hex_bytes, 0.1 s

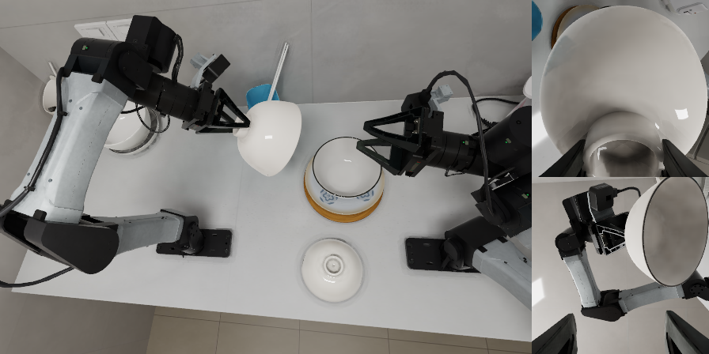R 100 413 241, -96 -6 28, -7 100 0, 57. L -126 432 303, 75 66 -6, 60 -72 -33, 45. Camera 727, -15 90 40, 99 16 0

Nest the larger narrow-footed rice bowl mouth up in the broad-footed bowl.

7FD8067FE8008067F66D58348198917517A77C0FFF
